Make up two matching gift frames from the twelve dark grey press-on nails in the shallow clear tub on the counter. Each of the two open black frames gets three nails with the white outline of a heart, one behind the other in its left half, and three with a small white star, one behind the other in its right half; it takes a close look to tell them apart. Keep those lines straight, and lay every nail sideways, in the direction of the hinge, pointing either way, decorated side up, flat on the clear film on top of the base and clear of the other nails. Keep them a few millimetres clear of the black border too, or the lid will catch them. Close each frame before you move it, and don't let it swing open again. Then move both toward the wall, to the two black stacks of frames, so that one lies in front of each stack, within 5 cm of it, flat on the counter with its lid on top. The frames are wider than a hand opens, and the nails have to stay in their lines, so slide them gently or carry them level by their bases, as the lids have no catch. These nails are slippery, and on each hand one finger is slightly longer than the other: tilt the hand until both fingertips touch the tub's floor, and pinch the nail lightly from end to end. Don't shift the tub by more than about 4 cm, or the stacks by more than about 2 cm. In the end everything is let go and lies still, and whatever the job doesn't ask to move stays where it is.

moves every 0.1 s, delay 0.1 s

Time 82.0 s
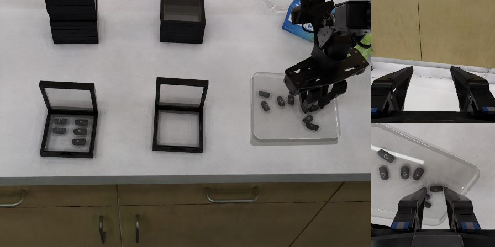C556 R576676379505600501592495540031 L407555306472490595596502528065

R502504499500501500485
R501504499500500500485
R502504498499500500491
R502503499
R502503498
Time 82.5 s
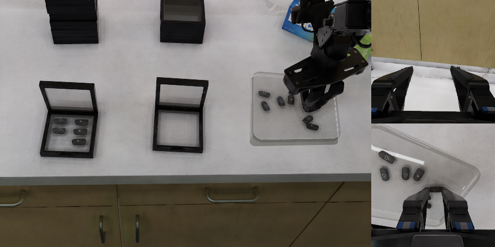C556 R576676379505600501592495539021 L407555306472490595596502528065

R502503498
R502503498500500500506
R502503498
R503503498
R503503498
R503503498
R503503498
R503503498
R503503498
R502491498
R501480498
R489470494501503496500
R477463492504505492500
R459473489507505490500
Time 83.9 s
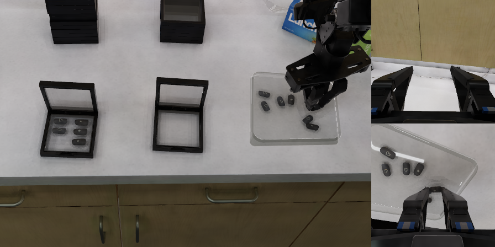C556 R572669376511599502594489533021 L407555306472490595596502528065

R447484486510504489500
R445491484513504490500
R447492484514503492500
R448491485516502496500
R448492485516502499500
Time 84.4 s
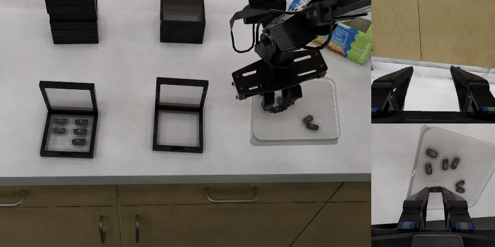C556 R550668370524595519594473518021 L407555306472490595596502528065

R447493484516502503500
R447493484516502506500
R447493486516502509500
R446493487515502512500
R450496492512502513500
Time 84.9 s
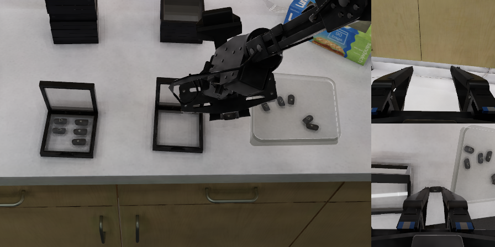C556 R526667365515591540598482504021 L407555306472490595596502528065

R454499496510501513500
R472505501506501509500
R485511503503499504500
R495512503
R498509503
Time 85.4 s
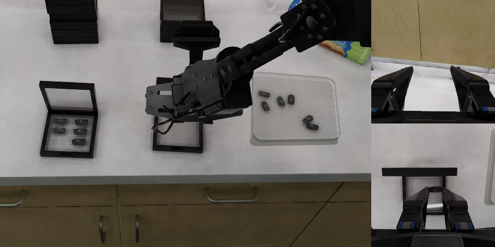C556 R516669366506588547600493501021 L407555306472490595596502528065

R499505502
R500503500
R501502499
R501501499
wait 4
R500502502
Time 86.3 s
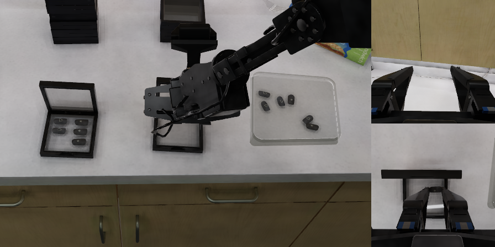C556 R516670366506588547600493502021 L407555306472490595596502528065

R500503505
R500504505
R501505503
R502505502
R502504502
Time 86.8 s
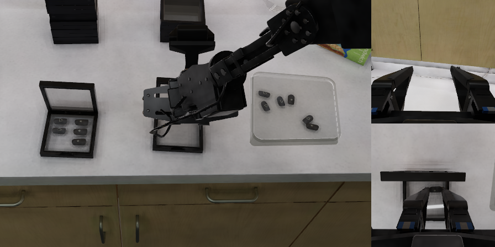C556 R516672367506588547600492502021 L407555306472490595596502528065

R501502502
R502501502
R502500502
R502500502
R502500502
R501499502
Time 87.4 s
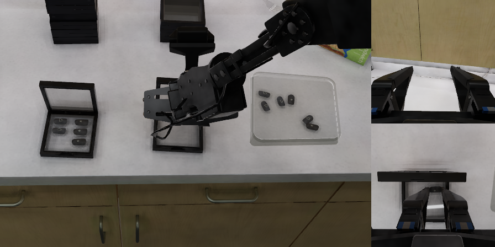C556 R516673367506588547600492502021 L407555306472490595596502528065

hold
hold
hold
R500500500500500500514
R500500500500500500506
hold
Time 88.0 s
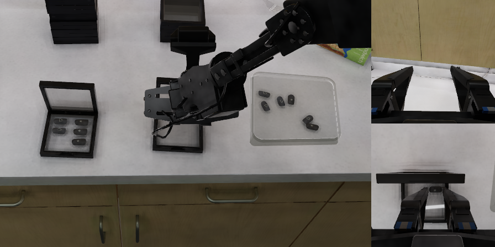C556 R516673367506588547600493501030 L407555306472490595596502528065

hold
hold
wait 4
R500491495
R499483491
R512478491497497495500
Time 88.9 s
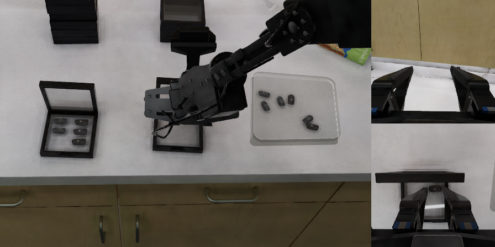C556 R517672366506589546600492501027 L407555306472490595596502528065

R523475493495493490500
R534481498493492488500
R543488503491493488500
R546493505489493489500
R546493505488493490500
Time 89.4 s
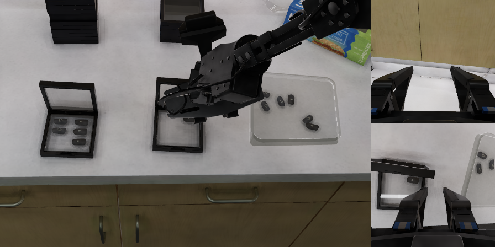C556 R531667365517592535595475519027 L407555306472490595596502528065

R543492506487493493500
R541491509488493496500
R540491510488493499500
R540491510488493501500
R540491509489493503500
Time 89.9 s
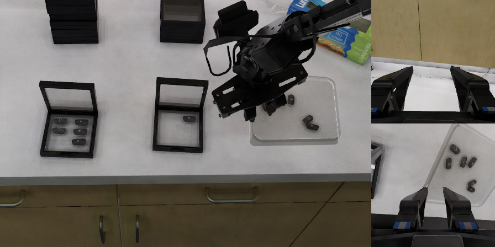C556 R553667367521597515587475543027 L407555306472490595596502528065

R540492510489493505500
R540492510491492508500
R540493509492492510500
R533502509494494509500
R526510508496496508500
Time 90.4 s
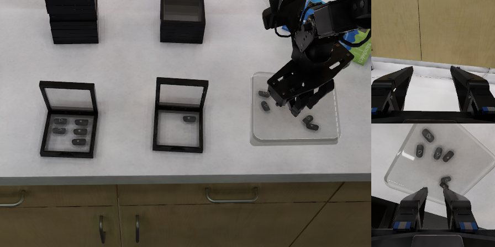C556 R569665370509599504581490557027 L407555306472490595596502528065

R513516505498498505500
R504515503
R498509503
R497504501
R497501502
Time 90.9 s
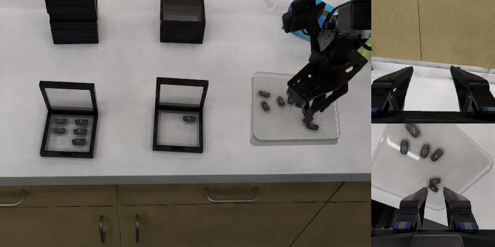C556 R573670371505600502581495558027 L407555306472490595596502528065

R497500501
R497500501
R497501501
R498501500
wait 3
R499505501
R499510501
R499509501500501500500
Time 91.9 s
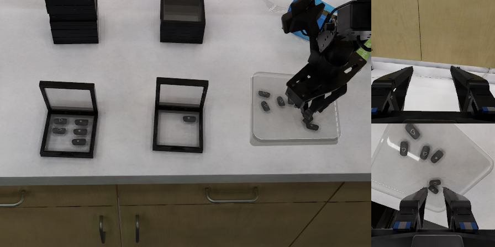C556 R573672372505600502581495558027 L407555306472490595596502528065

R499508501
R499507501
R499507500
R499506501
R499507500
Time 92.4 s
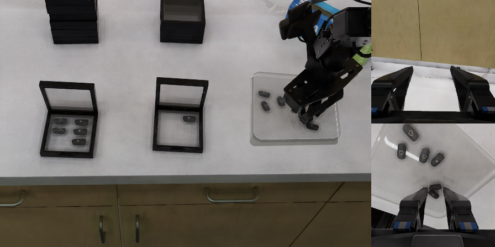C556 R573675372505600502581495558027 L407555306472490595596502528065

R499506500
R499504500
R499503499500500500488
R499503499500500500488
R500503499500500500493
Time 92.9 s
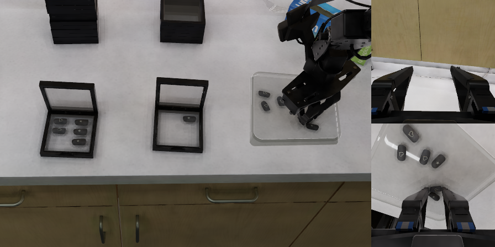C556 R573676372505600502581495558020 L407555306472490595596502528065

R500503499
R500503499
R500503499
R500503499500501500506
R500503499
R500503499
R500503499
R500503499
R500503499
R500503499
R500503499
R500492499
R499481499
R487471495499502499500
R474463493500503498500
R455473488500503496500
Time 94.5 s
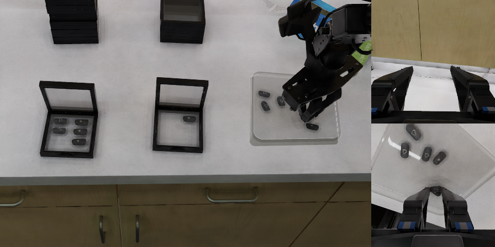C556 R567669370506600500583495555020 L407555306472490595596502528065

R443484484500503495500
R438492480500503494500
R439493480502503494500
R440492482505504495500
R440492484506504495500
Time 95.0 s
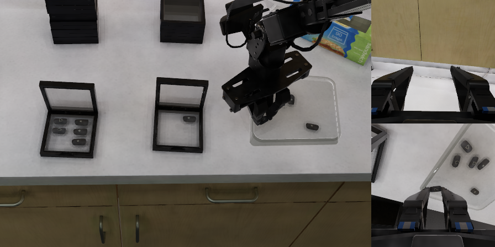C556 R543668363514599501586488549020 L407555306472490595596502528065

R439492487508504496500
R437493490509504497500
R436494493511505499500
R438497495512506499500
R438499494512507501500
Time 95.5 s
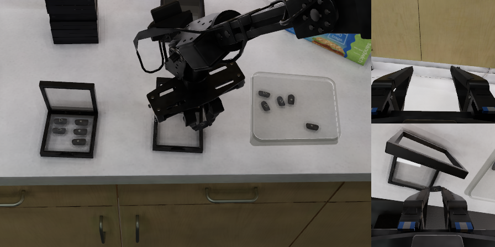C556 R512666358518597514591477536020 L407555306472490595596502528065

R437499494513508502500
R437499493513509504500
R437498492513509505500
R438498490513509507500
R438497489513509508500
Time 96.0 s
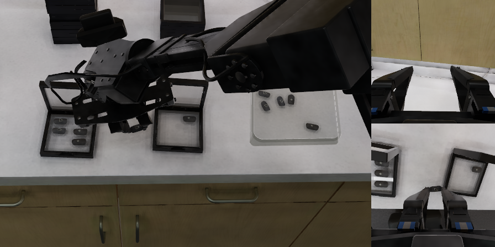C556 R484666354515594530597480516020 L407555306472490595596502528065

R438497487513510510500
R437496487513511511500
R446500490511509511500
R456502495509507510500
R475506502506504506500
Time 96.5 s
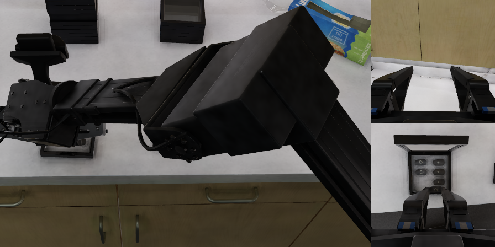C556 R462667348506590542600493500020 L407555306472490595596502528065

R486507508504502503500
R495506509503501501500
R498504508
R499500507
R499498506
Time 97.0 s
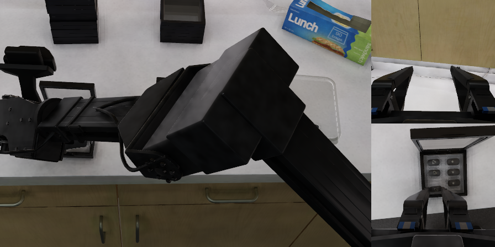C556 R459672350505589545600495498020 L407555306472490595596502528065

R499496505
R499495505
R500496505
R500496504
R500497504
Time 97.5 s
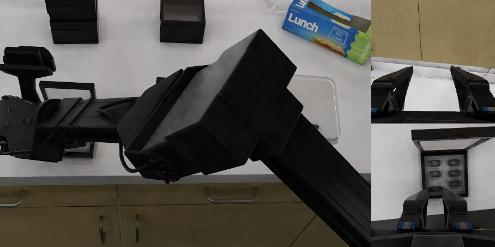C556 R459671350505589546600495498020 L407555306472490595596502528065

R501497503
R501498502
R500498501
R500498500
R499498500
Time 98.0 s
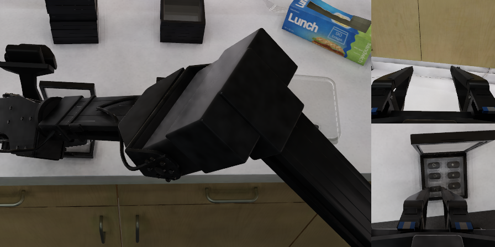C556 R459671351505589546600495498020 L407555306472490595596502528065

R500498500
R499498500
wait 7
R500501501
R500503501
R500504501
R500506501
R501505500
R502506500
R502506500
R502506500
R503507499
R503507499
R503506499
R502504499
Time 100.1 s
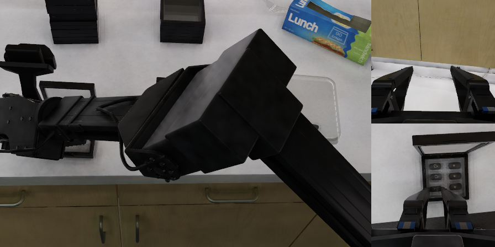C556 R459672351505589546600496498020 L407555306472490595596502528065

R501503500
hold
hold
hold
hold
R500500500500501501514
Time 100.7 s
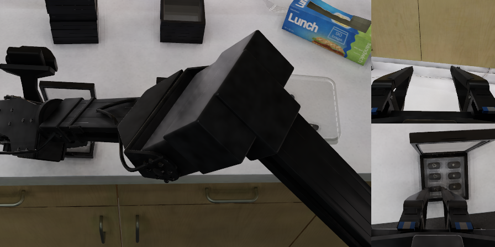C556 R459673351505589546600495498020 L407555306472490595596502528065

R500500500500501501507
hold
hold
hold
hold
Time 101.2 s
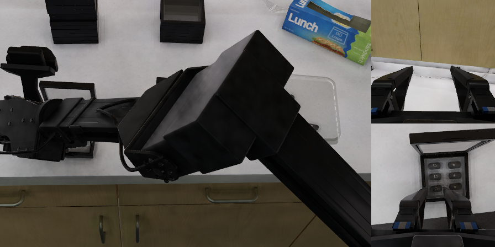C556 R459673351505589546600496497028 L407555306472490595596502528065

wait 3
R500490494
R499481489
R510470491498499498500
R522464494496499496500
R539471503493499495500
R554482514491500494500
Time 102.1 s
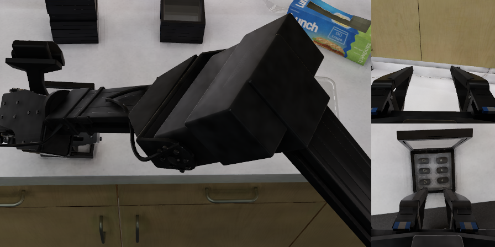C556 R470665348511591540599488499028 L407555306472490595596502528065

R563489521490502494500
R565491522489503495500
R563492517489502496500
R561492514489502498500
R562493510490503499500
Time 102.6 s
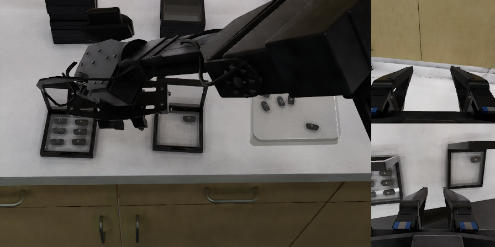C556 R497664356520595524598480500028 L407555306472490595596502528065

R563494508490504499500
R564494507490504500500
R563495505490505501500
R564496506491506503500
R564496507492507504500
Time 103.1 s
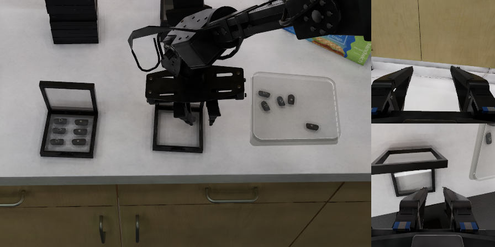C556 R529663359521598506598480497028 L407555306472490595596502528065

R563495510494508505500
R562495511495509506500
R562496512496509507500
R563496512498509507500
R563496514500509507500
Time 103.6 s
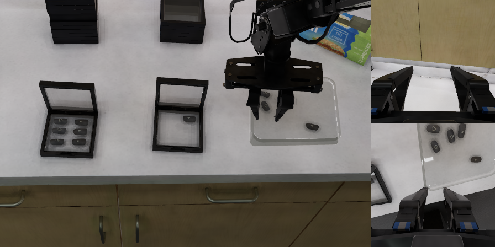C556 R558663364512599496598487486028 L407555306472490595596502528065

R562497515501509507500
R545508512502507505500
R528519511502504504500
R509524507
R500522504
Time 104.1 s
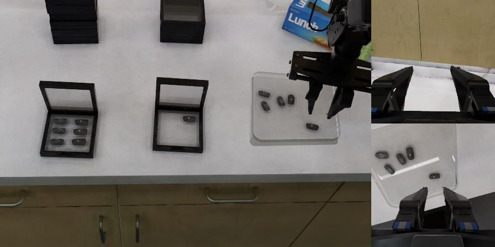C556 R575668367506600497597493478028 L407555306472490595596502528065

R498514503
R498507502
R498504501
R498504502
R498504502
R498503501
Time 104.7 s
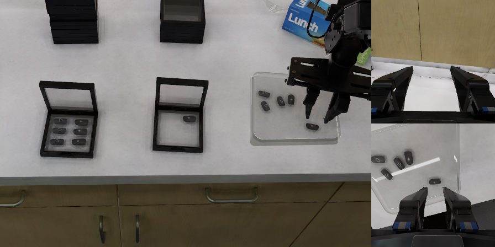C556 R574670368506600497597494478028 L407555306472490595596502528065

R499502501
R499502501
hold
hold
hold
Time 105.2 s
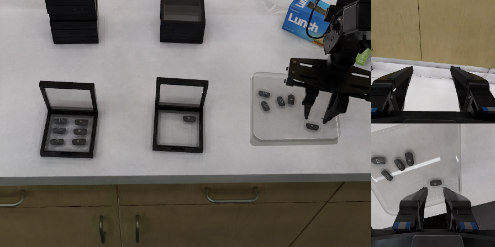C556 R574670368505600497597494478028 L407555306472490595596502528065

hold
R500505498500497500500
R501509498500494500500
R501509498500494500500
R501508497
R501508498
R501509497
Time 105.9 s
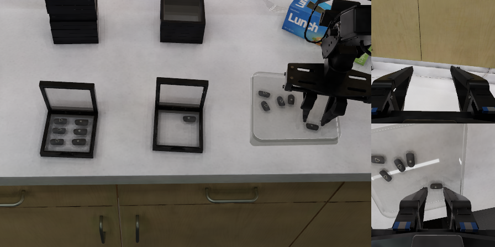C556 R574674368505600498599495484028 L407555306472490595596502528065

R501509498
R501507499
R501506499
R501504499
R501503499500500499489
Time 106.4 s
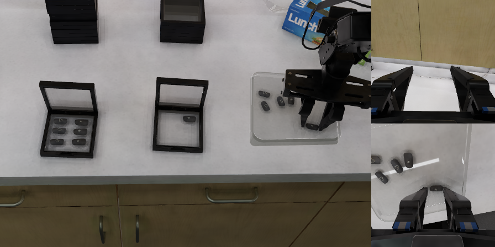C556 R574676368505600498599495485028 L407555306472490595596502528065

R501503499500500499489
R502503499500501500493
R502503497499501500495
R502503498500501500495
R502503498500501500495
R502503498500501500505
R502503498
R502502498
R502502498
R502503498
R502503498
R502503497
R502503497
R502502498
R502503498
R502492498
R501481498
R488471497501499496500
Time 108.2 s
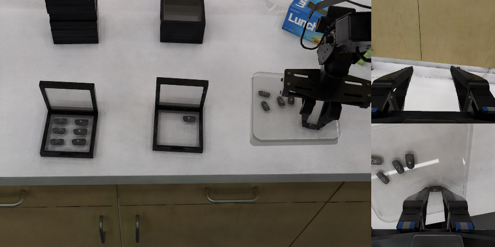C556 R574675368506600497599494485021 L407555306472490595596502528065

R476463497504498492500
R454473494508493488500
R440483491512490486500
R434491489515488489500
R435493490517487492500
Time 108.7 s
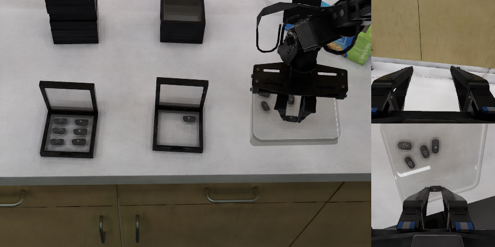C556 R553667364523597513597479489021 L407555306472490595596502528065

R437493490518488497500
R438493490518488500500
R436493490517489505500
R436493489515489508500
R447497492512491509500
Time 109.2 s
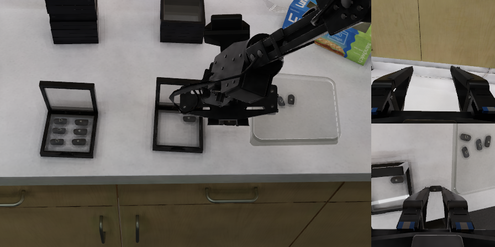C556 R525667361515590540599485496021 L407555306472490595596502528065

R456500495509492509500
R475506499505495506500
R490512501502497502500
R498512504
R500509504
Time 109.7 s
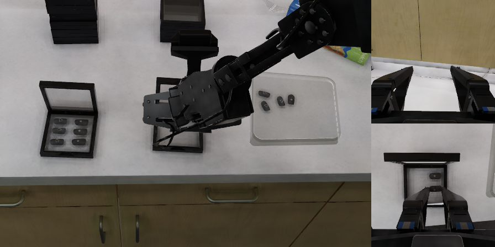C556 R516669361506588547600493501021 L407555306472490595596502528065

R501505502
R502502501
R502501501
R503501501
R503501501
R503501501
R502500501
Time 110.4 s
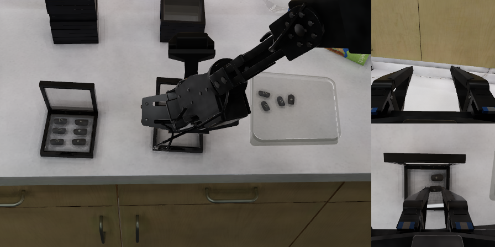C556 R515671362505588547600493502021 L407555306472490595596502528065

R502500501
hold
R502500500
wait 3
R500503500
R501505499
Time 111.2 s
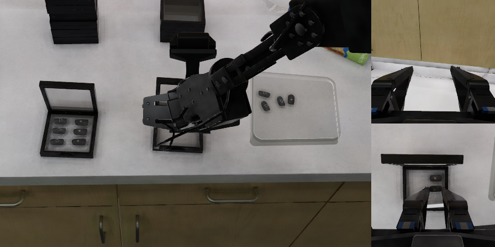C556 R516671362506588547600493501021 L407555306472490595596502528065

R501506499
R500505500
R500502500
hold
hold
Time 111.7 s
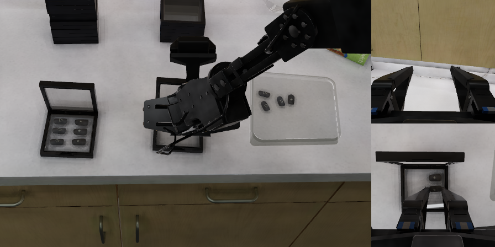C556 R516673362506588547600492501021 L407555306472490595596502528065

hold
R499500500500500500514
R500500500500500500506
hold
hold
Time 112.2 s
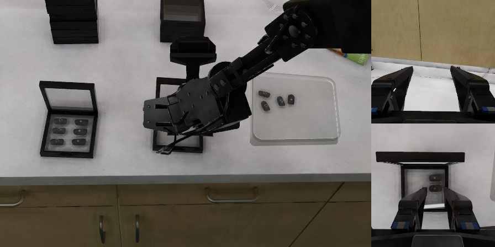C556 R516673362506588547600492501028 L407555306472490595596502528065

hold
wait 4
R499492496
R499484492
R506473488499506500500
R512464489499511500500
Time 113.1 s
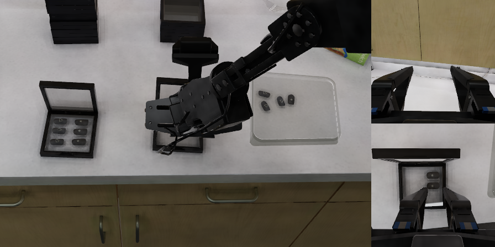C556 R518670360508589545600492498027 L407555306472490595596502528065

R523472497498520499504
R531483505497526499500
R537491512496530500500
R536490518496531502500
R533492520496531504500
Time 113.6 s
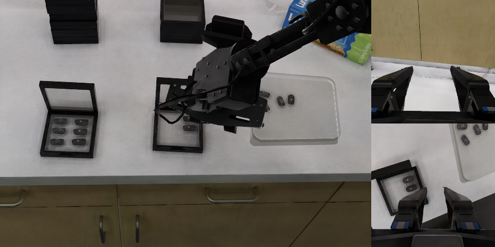C556 R531664361525591533592489462030 L407555306472490595596502528065

R531494521495531505500
R530497520494530506500
R530499520494530507500
R528499521494529508500
R527499522494528510500
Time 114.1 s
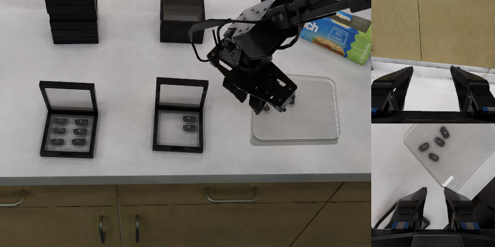C556 R546662370526596510562491422030 L407555306472490595596502528065

R527499522494527512500
R527498522494527513500
R527499523494527514500
R527500524494526516500
R519511518496518512500
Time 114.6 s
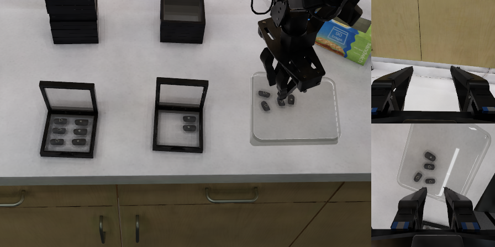C556 R558663378508599494531492405030 L407555306472490595596502528065

R511520513498511508500
R501520507500504504500
R496514505
R496506505
R496501504
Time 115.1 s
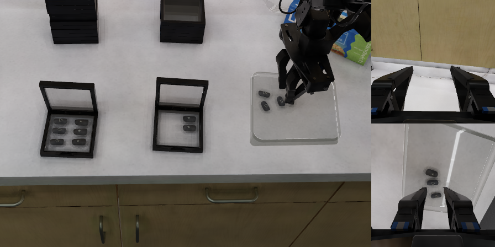C556 R561671380501600491521491403030 L407555306472490595596502528065

R497498504
R497497504
R497498503
R497497504
R498498503
R499498502
R499498502
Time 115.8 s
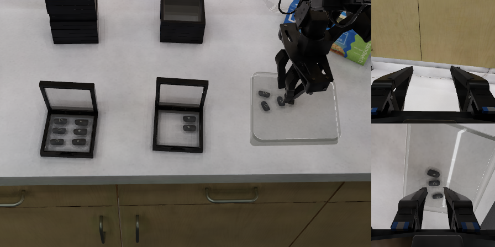C556 R561671381501600492521492403030 L407555306472490595596502528065

R499498502
R499499501
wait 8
R500505499
R501509498
R501510498
